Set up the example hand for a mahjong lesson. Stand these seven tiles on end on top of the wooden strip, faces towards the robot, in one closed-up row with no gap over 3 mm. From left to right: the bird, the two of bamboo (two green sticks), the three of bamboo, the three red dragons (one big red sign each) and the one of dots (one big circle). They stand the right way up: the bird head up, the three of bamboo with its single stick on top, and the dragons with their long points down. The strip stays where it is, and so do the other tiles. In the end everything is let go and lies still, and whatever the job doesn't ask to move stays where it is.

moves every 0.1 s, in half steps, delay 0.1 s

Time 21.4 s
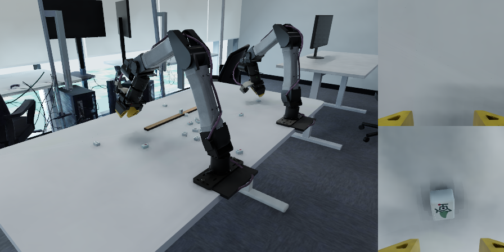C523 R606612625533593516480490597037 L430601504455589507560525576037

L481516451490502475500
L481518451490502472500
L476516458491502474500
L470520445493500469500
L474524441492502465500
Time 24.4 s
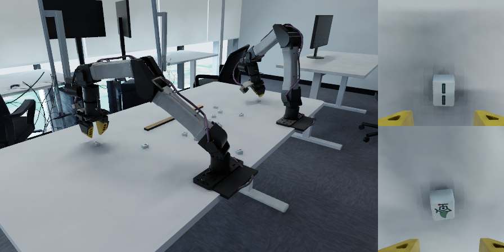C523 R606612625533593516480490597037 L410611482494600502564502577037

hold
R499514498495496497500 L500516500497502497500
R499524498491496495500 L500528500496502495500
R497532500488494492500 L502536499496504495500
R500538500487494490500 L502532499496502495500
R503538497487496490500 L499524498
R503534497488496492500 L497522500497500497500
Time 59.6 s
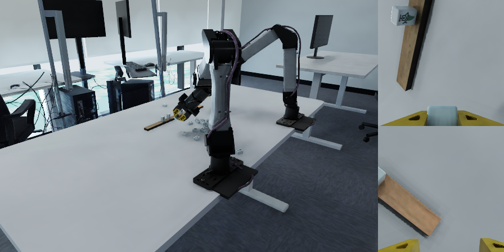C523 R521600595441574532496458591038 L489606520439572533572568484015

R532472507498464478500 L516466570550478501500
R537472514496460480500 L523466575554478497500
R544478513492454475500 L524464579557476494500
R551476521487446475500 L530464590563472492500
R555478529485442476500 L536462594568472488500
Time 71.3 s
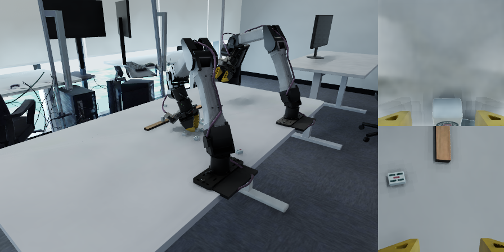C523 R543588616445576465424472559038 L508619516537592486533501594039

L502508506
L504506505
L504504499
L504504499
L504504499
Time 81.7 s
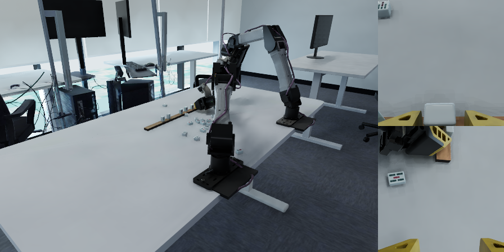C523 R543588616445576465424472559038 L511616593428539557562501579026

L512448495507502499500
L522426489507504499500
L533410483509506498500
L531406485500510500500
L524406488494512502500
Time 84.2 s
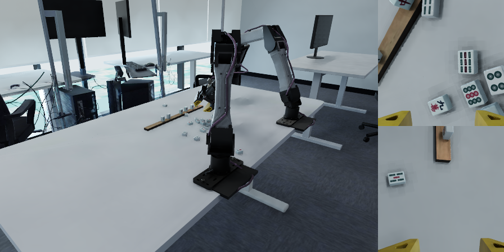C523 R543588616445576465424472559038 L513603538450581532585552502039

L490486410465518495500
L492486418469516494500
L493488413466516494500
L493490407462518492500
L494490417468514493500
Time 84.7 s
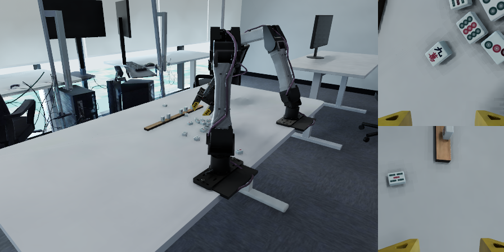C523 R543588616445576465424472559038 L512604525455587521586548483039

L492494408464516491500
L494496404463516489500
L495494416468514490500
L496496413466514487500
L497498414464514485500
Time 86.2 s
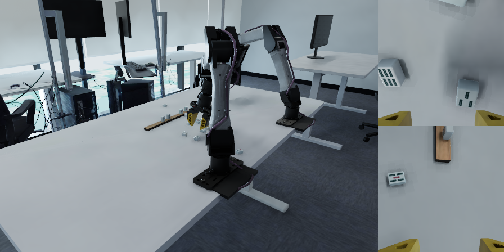C523 R543588616445576465424472559038 L509610499473596489585518450039

L504510461475504489500
L504504463480502491500
L503498466484500493500
L504492471488498495500
L503490472489498496500
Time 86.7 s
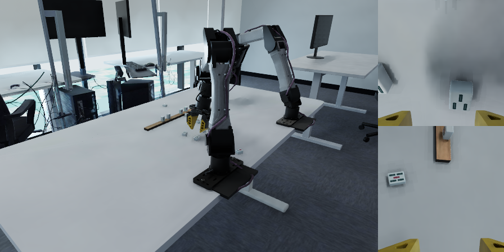C523 R543588616445576465424472559038 L509613498476596485584513447039

L503490472489498496500
L503490472489498499500
L502490475490498498500
L503492482493498498500
L502494490
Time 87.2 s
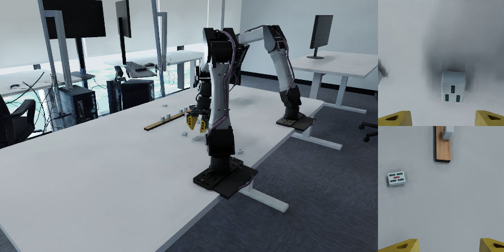C523 R543588616445576465424472559038 L509612495477595480584509447039

L500494497
L500494500
L498496504
L499496506
L499496506
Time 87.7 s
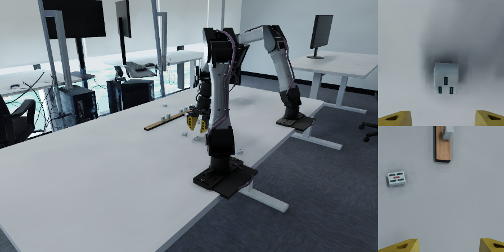C523 R543588616445576465424472559038 L509612493477595478584508447039

L499496506
L499496506
L499498506
L499500506
L500500503
L501500504
L500500503
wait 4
R483498486502500499500 L503516503494502499500
R465494470 L505534503487504500500
R445490455 L505542503482504500500
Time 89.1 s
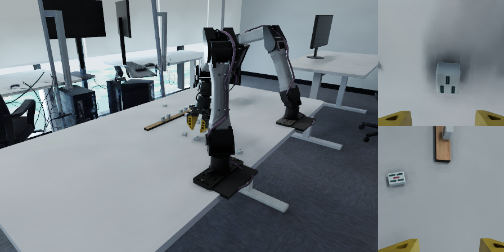C523 R542588615445576465424473559038 L509612494477595479584509447039

R431486445504500499500 L503550497479502499500
R438486453 L503542495480502498500
R439486460504502499500 L503532495486502499500
R438488463 L505526496489502499500
R439488467504502499500 L505522493489502499500
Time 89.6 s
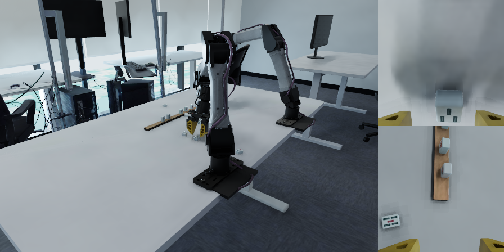C523 R530586603448576462422474556038 L509617495478593472584504447039

R431486464504502502500 L504520492489502499500
R427486465505504503500 L504520492489502499500
R432492468504504502500 L505518491489502499500
R431496469501508502500 L505518491489502499500
R429498473501512502500 L505516491492502499500
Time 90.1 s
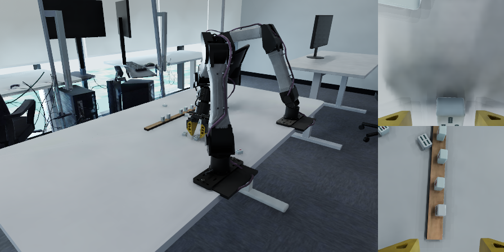C523 R519582592448576462421472554038 L509618495478593471584503447039

R446506488501512502500 L505514491492502499500
R463514502500510500500 L504514489492502499500
R476514515501510502500 L504514489492502499500
R481516518503508500500 L504514489492502499500
R483516517503506500500 L504510492494502499470
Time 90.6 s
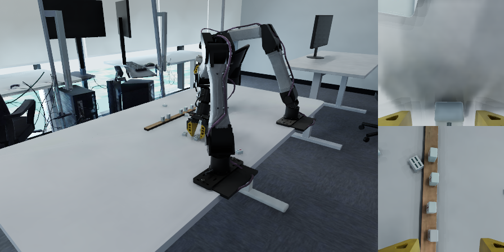C523 R513580588446576463423472557038 L510620495478593469584502446039

R486518514 L502506493494500499470
R489516512 L501502494497500500485
R491510508 L501502494497500500495
R495502504 L501502494497500500495
L501502494497500500495
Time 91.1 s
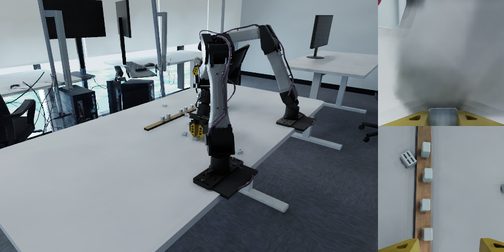C523 R512583589445576465424472558038 L510620495478592468584501446015

L499492496503500500504
L499482496506500501500
L500464497514500501500
L500448497523500502500
L499444506529496507500
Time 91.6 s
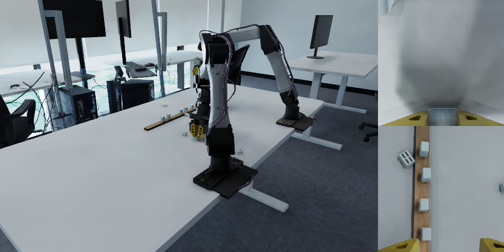C523 R511583590445576465424471558038 L510618493478593470584503446015

L497450513533494509500
L495462525538488515500
L490466535544484518500
L485464551552480522500
L480460563557476523500
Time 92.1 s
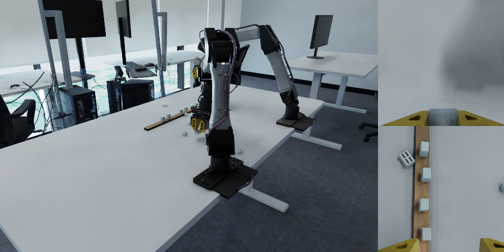C523 R511583590445576465424471558038 L510612495474595486586517453015

L478460570559474521500
L477462573559474521500
L477462576561472520500
L477460579562472519500
L477458582565470516500
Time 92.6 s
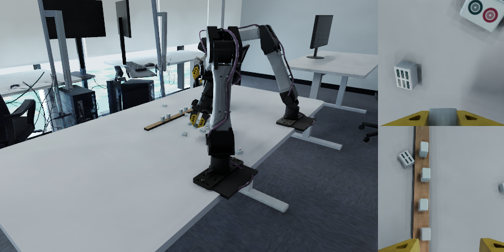C523 R511583590445576466424471558038 L508610504465593507589536472015

L475454586567470515500
L475452586568470514500
L474450588567470512500
L476450587569468511500
L474446588570468510500
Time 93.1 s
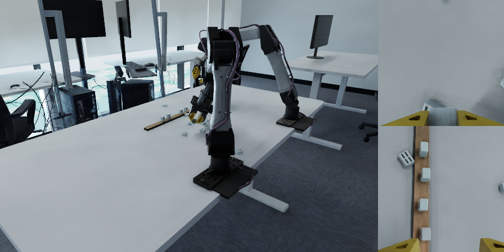C523 R511583590445576466424471558038 L506608515457586526589545499015

L475450586572468508500
L475450586570468507500
L475452586569468505500
L473452587571468504500
L472456583569468502500
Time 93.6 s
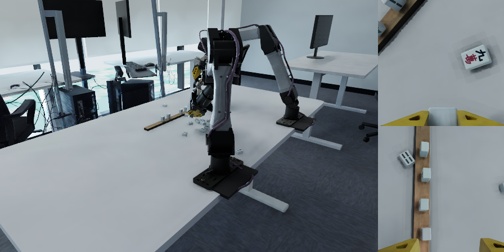C523 R511583590445576465424472558038 L503605526451576542587543525015

L474456578569470502500
L474452578571470501500
L473450577572470500500
L473448574574470499500
L473448571573470497500
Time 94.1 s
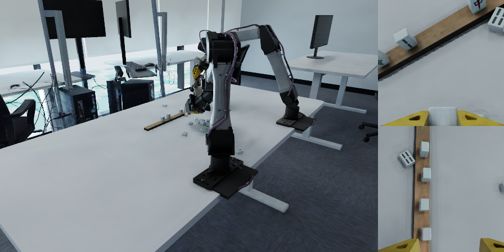C523 R512583590445576465424472558038 L500606538443561555581529551015

L473450564574470496500
L472450560574470496500
L473452549571472496500
L473452540567474497500
L470464533550478498500
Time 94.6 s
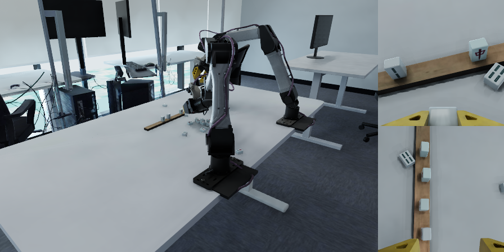C523 R512583590445576465424472558038 L497607546437547563574508567015

L469476528536482499500
L471484524524484501500
L471482524521486503500
L473470524519488505500
L473464524521490506500
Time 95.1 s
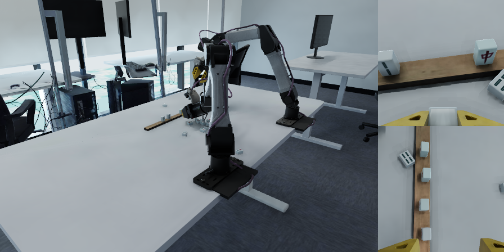C523 R512583590445576465424472558038 L495612548435545561570505571015

L473464524519490505500
L473466524519490505500
L473470524519490505500
L475470523518490506500
L475468523518490506500
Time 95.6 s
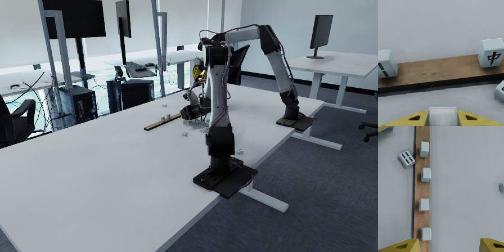C523 R512583590445576465424472558038 L494615549434546560569505572015

L478462521519492505500
L480458519519492505500
L481456518519492505500
L482456520519492505500
L484456518519492505500
L484458518519492505500
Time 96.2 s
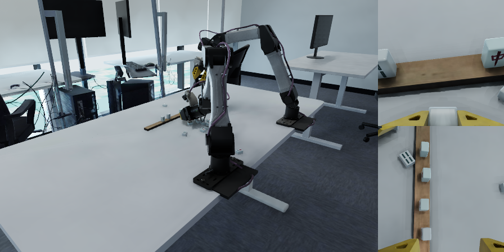C523 R512583590445576465424472558038 L493615550433545559568505573015

L486464514517494504500
L488472510513496503500
L494482505510498502500
L498488504
L503494503
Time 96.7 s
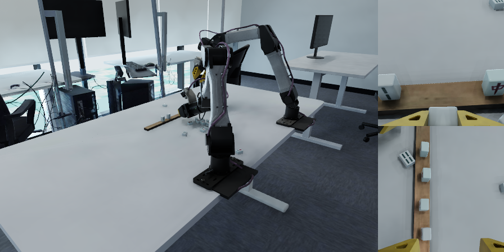C523 R512583590445576465424472558038 L490610552431539560566500575015

hold
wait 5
L483502511500498500500
L466502525502494499500
L457506536503492500500
L454516533500492500500
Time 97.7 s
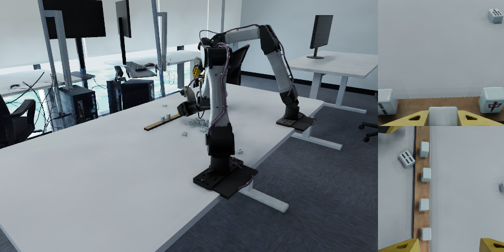C523 R512583590445576465424472558038 L487608556429536560564497577015

L471532516494494499500
L488538505492498499500
L497536500490500498500
L499532498492500499500
L498526501493500498500
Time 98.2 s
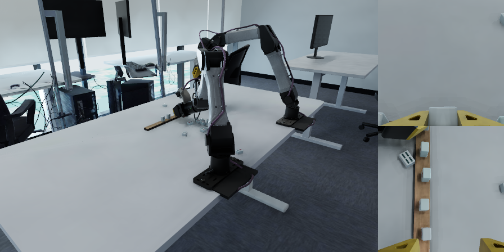C523 R512583590445576465424472558038 L484612558427537558562499579015

L498524501493500498500
L498518501
L497518500
L499518498
L499518498
L499518498494500499514
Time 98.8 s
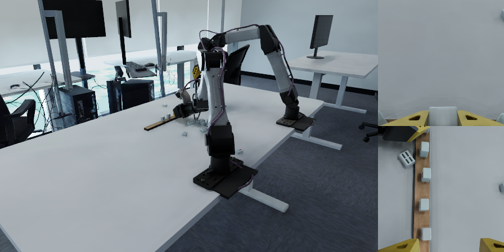C523 R512583590445576465424472558038 L484613558427538558562499579015

L499518498494500499511
L497516497494500499506
L497510497
hold
hold
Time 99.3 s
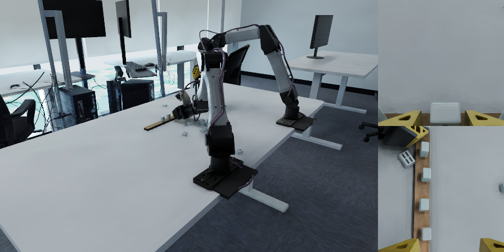C523 R512583590445576465424472558038 L483615558427539557562501579026

hold
L500490500503502500500
L501478502
L507464499507502499500
L513450500510504500500
L525432492514506501500
L534416485516508500500
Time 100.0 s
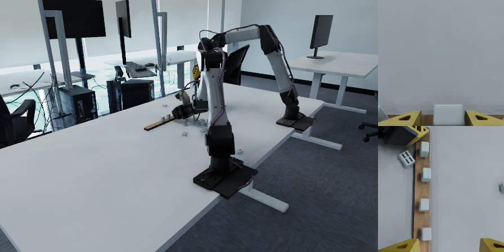C523 R512583590445576465424472558038 L483614557427539556561501579026

L526426484507512502500
L517442489497516503500
L510460487481524505500
L512470483468532508500
L506470479461536509512
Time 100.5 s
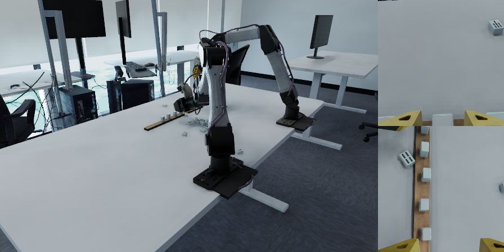C523 R512583590445576465424472558038 L486605555432540562569504573026

L503466479459540510512
L502468480458542509507
L503468482458544509500
L503464485459546507500
L503458487464548506500
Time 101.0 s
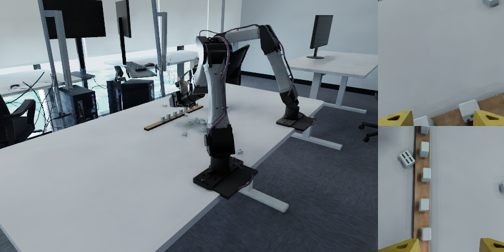C523 R512583590445576465424472558038 L484602551442553562580523555037

L500454487465550505500
L500454484465550505500
L500456482467552504500
L502456480468554503500
L501456479472556500500
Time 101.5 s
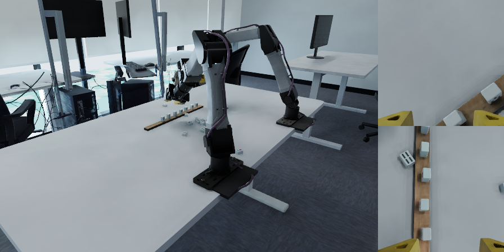C523 R512583590445576465424472558038 L479597548458567561591535524037

L501452479475558498500
L502450477479562497500
L505452478481564495500
L509458477484566493500
L509464477487566490500
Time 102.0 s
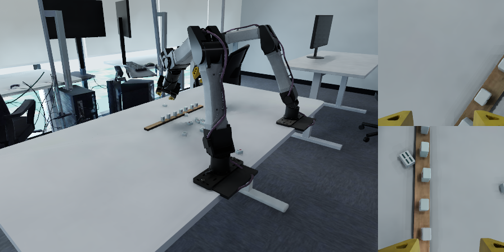C523 R511583590445576465424472558038 L472588544477576561593535491037

L512478477490568488500
L514490476491568486500
L518492478499568486500
L522486482504568486500
L528486487510562484500
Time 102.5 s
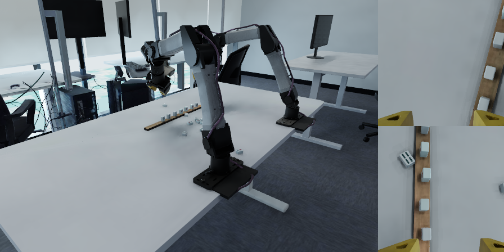C523 R511583590445576465424472558038 L467584541498579562587531462037

L532486492513558484500
L536492494510542487500
L536492496508530488500
L534492498506518492500
L527490501506512492500
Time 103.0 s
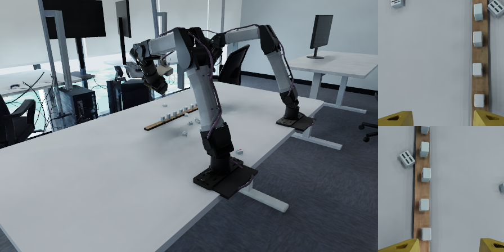C523 R511583590445576465424472558038 L468583539517576563577530443037

L523490502505510493500
L523490502505508493500
L518492500505506493500
L511492501503504495500
L508496501
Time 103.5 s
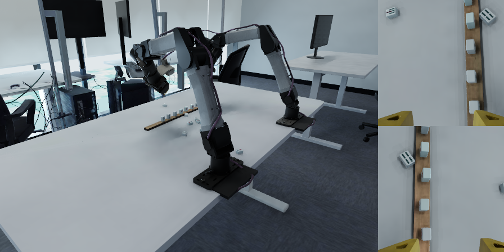C523 R511583590445576465424472558038 L470582539521574564576529441037

L506498501
L502498499
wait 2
L513518513495498497500
L524536527491498492500
L532558539487500487500
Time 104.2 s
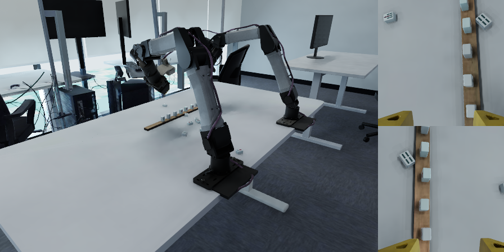C523 R511583590445576465424472558038 L472582540523574563576527440037

L533580546483498486500
L527588548484496487500
L521582547484494490500
L518576550486494493500
L515572553488494495500
